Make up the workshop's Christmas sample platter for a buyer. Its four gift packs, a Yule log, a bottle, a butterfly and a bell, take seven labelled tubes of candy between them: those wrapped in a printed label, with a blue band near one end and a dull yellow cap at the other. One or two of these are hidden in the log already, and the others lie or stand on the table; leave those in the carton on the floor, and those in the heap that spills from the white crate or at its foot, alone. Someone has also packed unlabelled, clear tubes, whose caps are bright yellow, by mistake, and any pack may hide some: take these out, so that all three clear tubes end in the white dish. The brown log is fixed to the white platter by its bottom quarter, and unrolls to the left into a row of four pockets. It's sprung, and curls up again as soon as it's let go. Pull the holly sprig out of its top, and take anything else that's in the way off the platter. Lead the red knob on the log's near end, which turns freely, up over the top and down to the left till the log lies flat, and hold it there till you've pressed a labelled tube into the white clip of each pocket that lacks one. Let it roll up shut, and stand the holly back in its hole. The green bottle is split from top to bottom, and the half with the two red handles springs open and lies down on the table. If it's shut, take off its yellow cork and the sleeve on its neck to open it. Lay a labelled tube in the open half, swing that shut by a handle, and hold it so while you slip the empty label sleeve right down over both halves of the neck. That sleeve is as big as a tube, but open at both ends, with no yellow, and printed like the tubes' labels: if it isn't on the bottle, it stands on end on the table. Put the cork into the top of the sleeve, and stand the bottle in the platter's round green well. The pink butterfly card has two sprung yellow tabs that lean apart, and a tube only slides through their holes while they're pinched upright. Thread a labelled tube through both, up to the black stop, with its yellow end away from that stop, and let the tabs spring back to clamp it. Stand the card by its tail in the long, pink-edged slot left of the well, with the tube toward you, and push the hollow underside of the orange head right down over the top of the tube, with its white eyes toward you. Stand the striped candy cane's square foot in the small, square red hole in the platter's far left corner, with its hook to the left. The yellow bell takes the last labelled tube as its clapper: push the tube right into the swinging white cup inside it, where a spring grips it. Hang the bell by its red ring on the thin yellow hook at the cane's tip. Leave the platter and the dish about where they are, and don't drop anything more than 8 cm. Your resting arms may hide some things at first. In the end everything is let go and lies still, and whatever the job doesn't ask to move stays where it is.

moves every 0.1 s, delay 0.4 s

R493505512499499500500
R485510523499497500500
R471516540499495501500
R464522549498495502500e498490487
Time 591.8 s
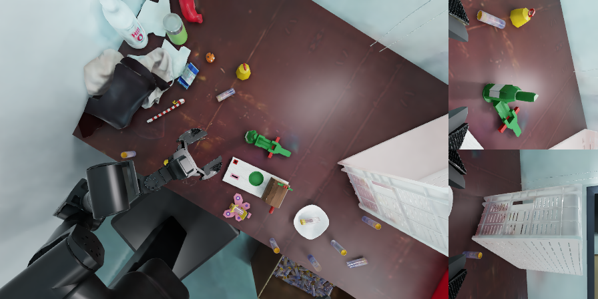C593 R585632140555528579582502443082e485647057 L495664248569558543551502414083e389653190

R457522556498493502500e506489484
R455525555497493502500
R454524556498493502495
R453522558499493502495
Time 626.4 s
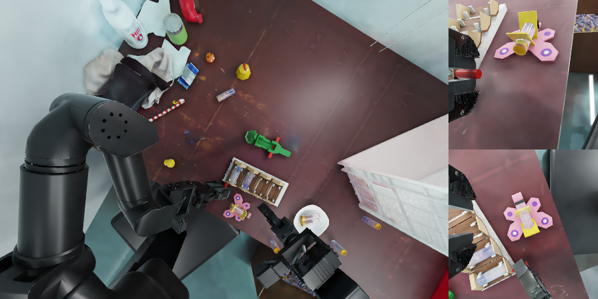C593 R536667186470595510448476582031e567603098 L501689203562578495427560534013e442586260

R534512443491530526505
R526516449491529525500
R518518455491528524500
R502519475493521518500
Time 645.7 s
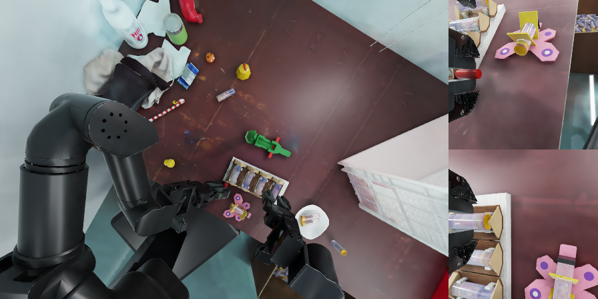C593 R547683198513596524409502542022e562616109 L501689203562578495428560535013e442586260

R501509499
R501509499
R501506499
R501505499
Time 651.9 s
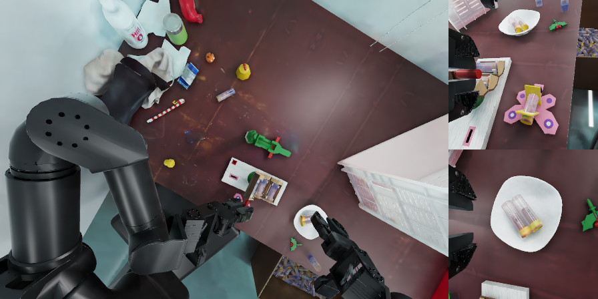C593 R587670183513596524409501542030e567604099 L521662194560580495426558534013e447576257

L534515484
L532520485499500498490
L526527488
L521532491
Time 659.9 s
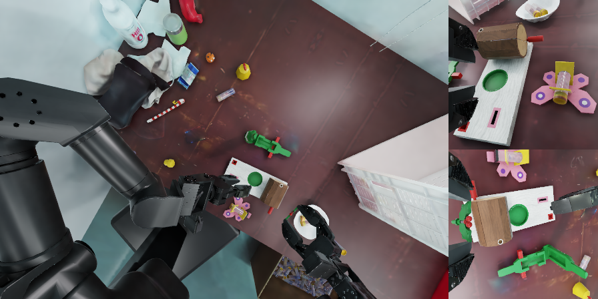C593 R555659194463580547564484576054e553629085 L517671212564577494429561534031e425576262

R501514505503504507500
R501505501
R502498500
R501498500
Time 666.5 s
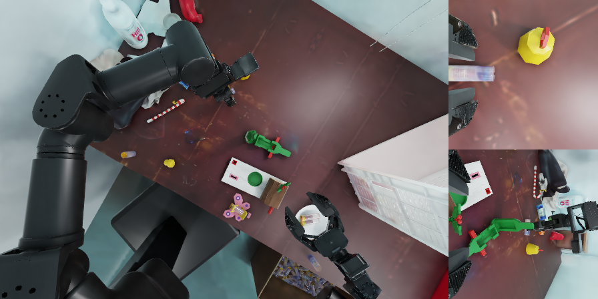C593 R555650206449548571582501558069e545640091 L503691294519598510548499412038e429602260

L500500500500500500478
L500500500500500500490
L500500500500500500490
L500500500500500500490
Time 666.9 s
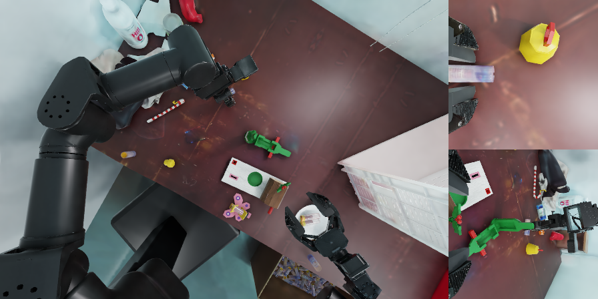C593 R555650206449548571582501558069e545640091 L503694294518598509548499412027e429603260

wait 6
L500489500500501500490
L501478500
L514463502500506500490
L525456502500512500490
L539456499500516501490
L542461497500517502490
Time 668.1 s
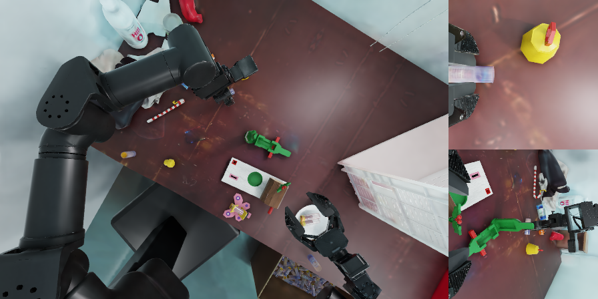C593 R555650206449548571582501558069e545640091 L502692294518598509548500412022e430601260

L545467493501518504490
L543472491501518505490
L545478480501521507490
L545481473502523508490
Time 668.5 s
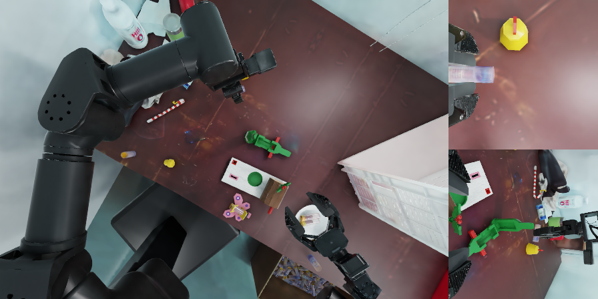C593 R555650206449548571582501558069e545640091 L513677293518598503531497405022e442593259

L540491458503524510490
L532499449504523511490
L520513441503520510490
L510521439504517508490
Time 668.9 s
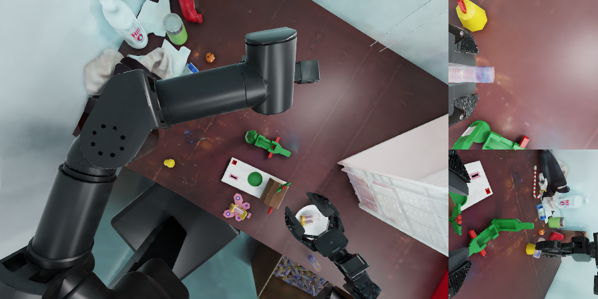C593 R555650206449548571582501558069e545640091 L532667285511599497503496400022e463583250

L499532444503513506490
L495538446501511504490
L493534465501507503490
L496528479500505502490
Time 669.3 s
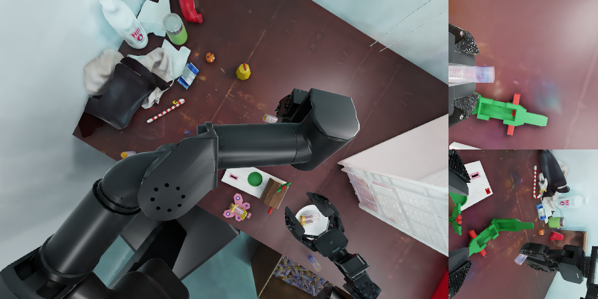C593 R555650206449548571582501558069e545640091 L544668264497600500474499404022e479582236

L499515492
L500506497
hold
hold
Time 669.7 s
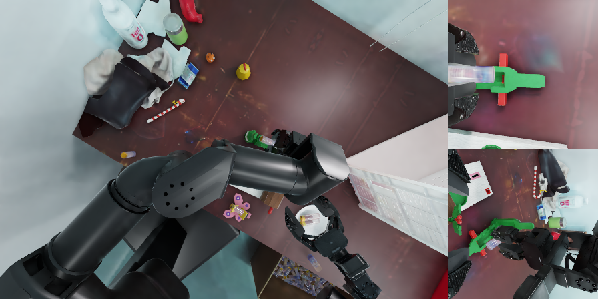C593 R555650206449548571582501558069e545640091 L543680247492600504462500408022e481587234

L501502500
L501505500
L500504500
L500505499
L501506500
L501506500
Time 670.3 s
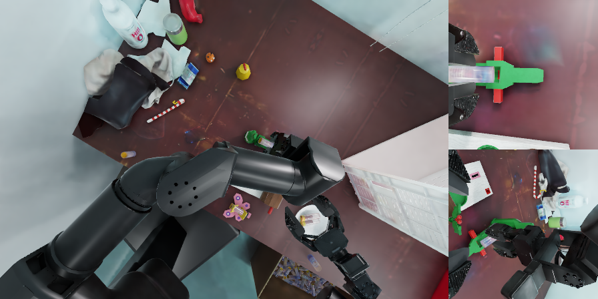C593 R555650206449548571582501558069e545640091 L542685245491599504460500408022e482590233

L502504499
L502504499499501499490
L501504499497501495490
L500503500496500492490
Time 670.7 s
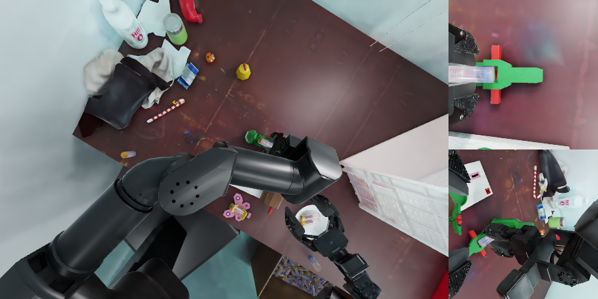C593 R555650206449548571582501558069e545640091 L542687245491600504460500408022e482591233

L500502498494499490490
L500503497494500490490
L498503498495500491490
L498503498495500492490e476502520
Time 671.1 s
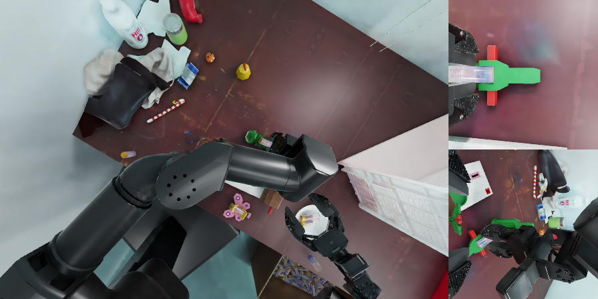C593 R555650206449548571582501558069e545640091 L543688245494600503459501409022e480592235

L498504498496500495490e486499511
L498505501
L499505500
L499503500
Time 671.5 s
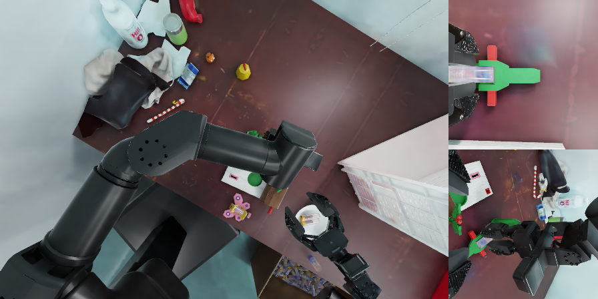C593 R555650206449548571582501558069e545640091 L543689246508600497459501409021e470595245

L499502500
hold
hold
hold
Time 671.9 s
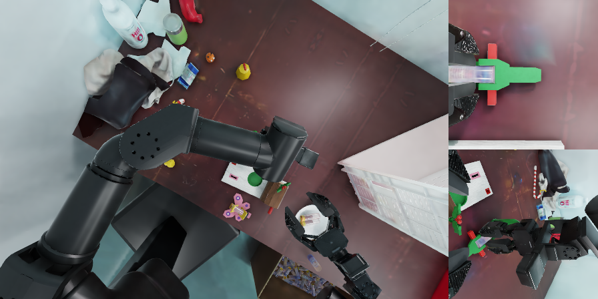C593 R555650206449548571582501558069e545640091 L543691245512599494459499409021e466595247

hold
R516495500 L500500500500500500514
R532491499 L500500500500500500512
R552485500 L500500500500500500510
R563482499
R555484500
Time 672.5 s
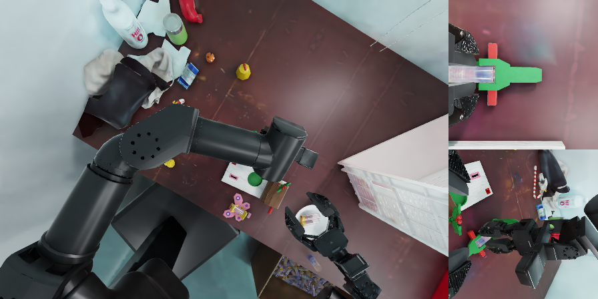C593 R555650206449548571582501558069e545640091 L543691245512599494459499409021e466595247

R541489500
R519495500 L500489500
R507499500 L500478500
L501469501
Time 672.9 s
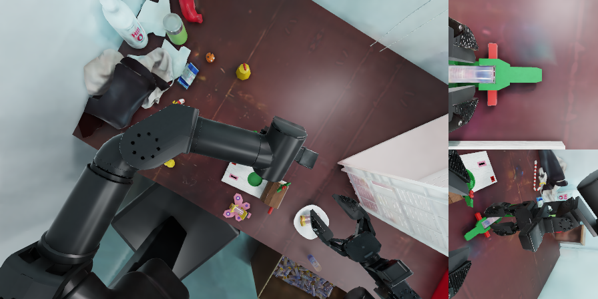C593 R572645206448548571581501559069e552633097 L543692245512599494459499409032e466595247

L501468501
Re503495495 L501473500502506500500
Re504494494 L502478498503512501500
R502501499 L501488496506524503500
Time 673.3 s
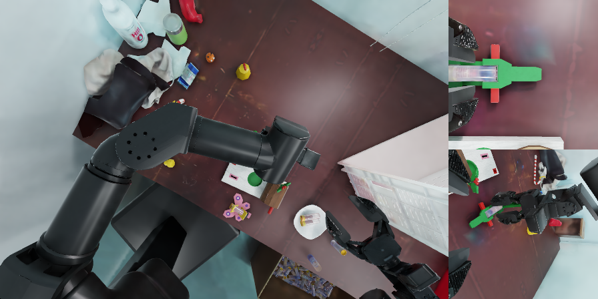C593 R582642206449548571582501558069e556628101 L542688245512599494459499409032e466594248

L501494494509533504500
L499500493510537505500
L500501494510538506500
L499503494511538506500
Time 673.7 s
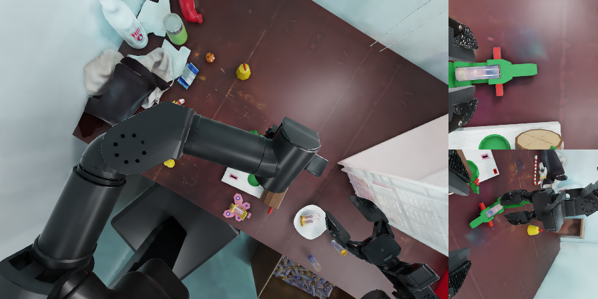C593 R582642206449548571581501558069e557627100 L543677244510599495448501415032e466585248

L500503493511538505500
L499503492510538506500
L500503492510538506500e504497496
L500505493509537506500e503501498
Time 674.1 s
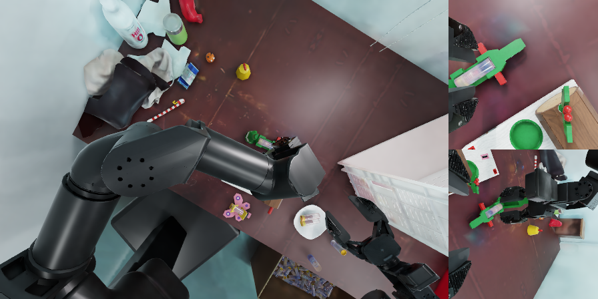C593 R582642206449548571581501558069e557627100 L544677240503600504412504453032e469577246

L500508491508535505500
L499508495507526504500
Re503496496 L500507498505518503500
Re503496496 L500504500502509501500e499508503
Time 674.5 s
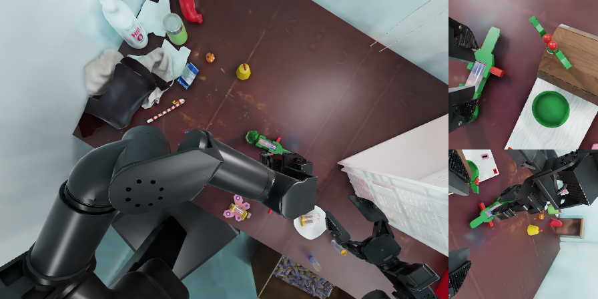C593 R582642206449548571581501558069e557627099 L545678237501598517400500508032e472573243

Le497508505
hold
hold
hold
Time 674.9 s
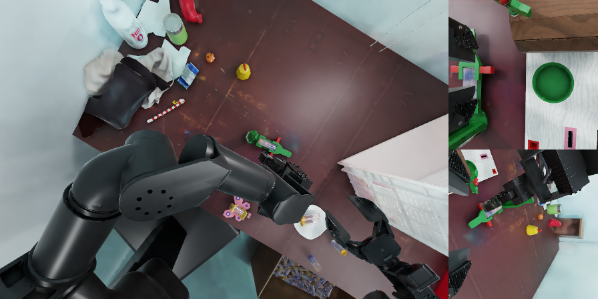C593 R582642207449548571581501558069e557626099 L544682234503597524408493539032e474573241

hold
hold
hold
hold
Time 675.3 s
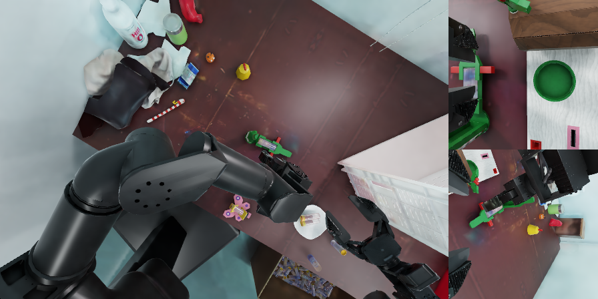C593 R582642206449548571581501558069e558626099 L544682235503597524409493541032e473575242

hold
L502512500
L504524499
L502530499
L500530500e502529500
L499518500e499521502
L498508498
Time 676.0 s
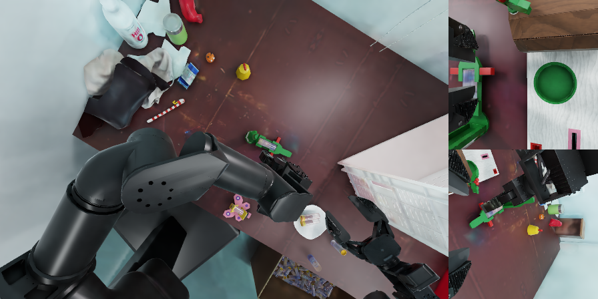C593 R582642206449548571581501558069e558626098 L545684235504597524409493541032e473577242

L501500499500500500473
L501500500500500500473
L501500501500500500480
L501500500500500500495
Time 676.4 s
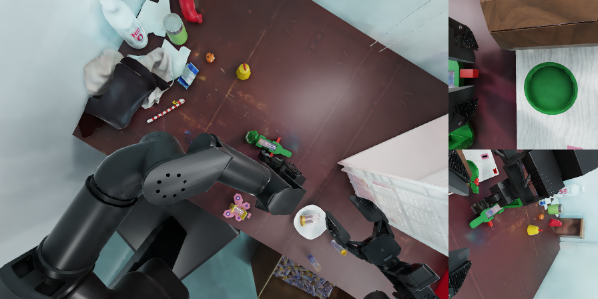C593 R582642206449548571581501558069e558626098 L545693234503597525409493541032e475584241

L500500500500500500494
L500500500500500500494
hold
hold
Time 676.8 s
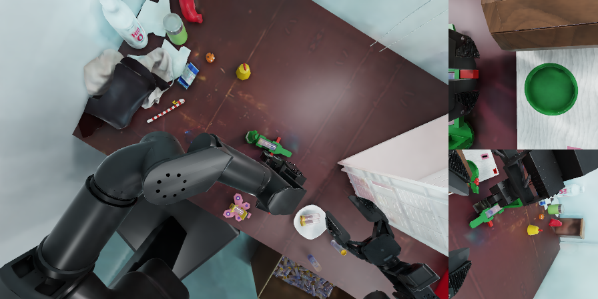C593 R582642206449548571581501558069e558626098 L546693234503597524409493541012e475584241

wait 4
L500496500498500494490
L499492500495500488490
L496487501491500481490
L494484502489500477490
L491483503488500475490
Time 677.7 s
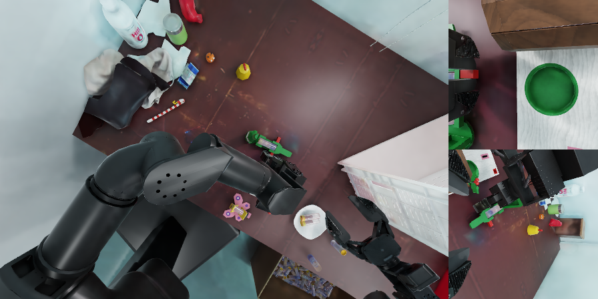C593 R582642206449548571581501558069e558626098 L546693234505597524409494541012e473584243

L489483504487500474490e430512530
L485485506487500475490e428517523
L484487506487499475490
L483489506487499475490
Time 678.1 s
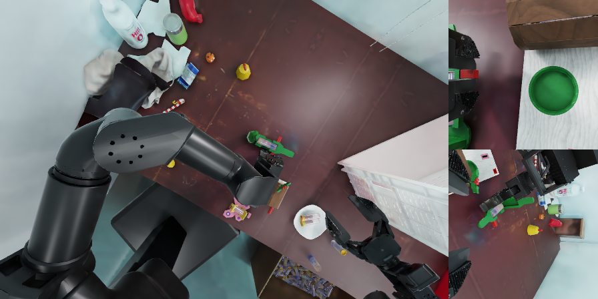C593 R582642206449548571581501558069e558626098 L545687235533594512412526540012e456583254

L480492507487500475490
L479495508488500476490
L478497508488499476490
L478500509487499476490
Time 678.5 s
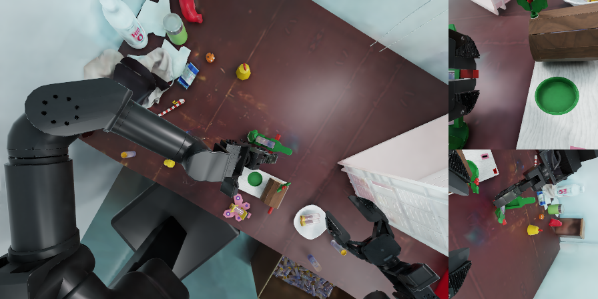C593 R582642206449548571581501558069e558626098 L542680237567574496430564532012e429588262

L477503509487500476490
L478506509489500478490
L479509509489499480490e501526494
L484510505491500485490e504524495
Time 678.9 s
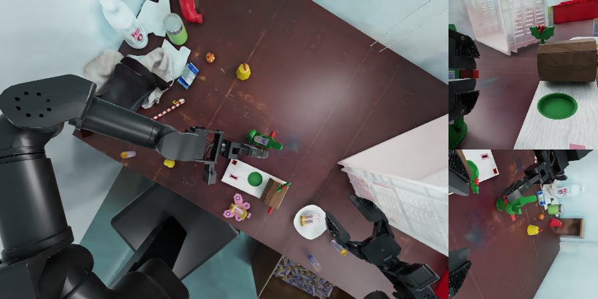C593 R582642206449548571581501558069e558626098 L537675239588546487457588521012e412594261

L488509503494500489490
L494505501497500495490
L498503500
hold
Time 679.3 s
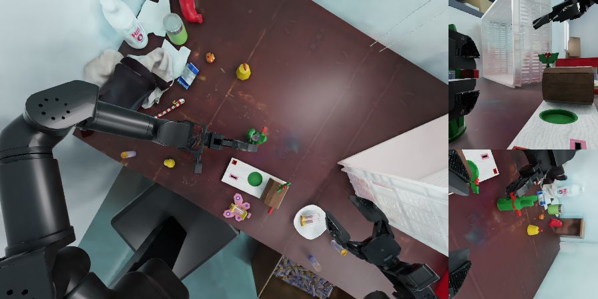C593 R582642206449548571581501558069e558626098 L529673243598510482491599505012e409603259

hold
L500503500
L500505500
L499505500
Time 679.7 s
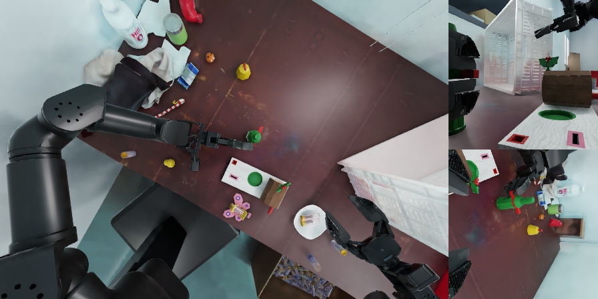C593 R582642206449548571581501558069e558626098 L526675243598499482501600500012e410607258

L500500500
L500500500500500500490
hold
hold
hold
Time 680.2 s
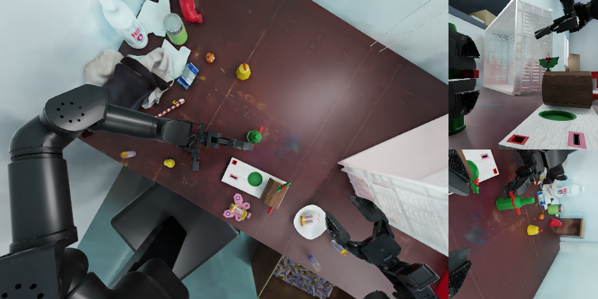C593 R582642206449548571581501558069e558626098 L526675243598499481501600500012e411608258

hold
R500504489498506500500
R501508479497513500500
R499514458495518500500
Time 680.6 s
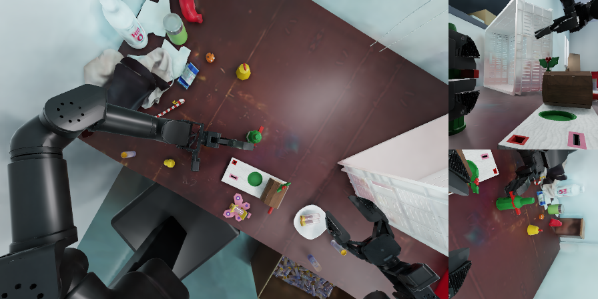C593 R582642206449548571581501558069e558626098 L526675243598499481501600499012e411608258

R496517443494520500500
R496519434494521499500
R495518433494521499500
R495518432494521500490
R496517432494521500490
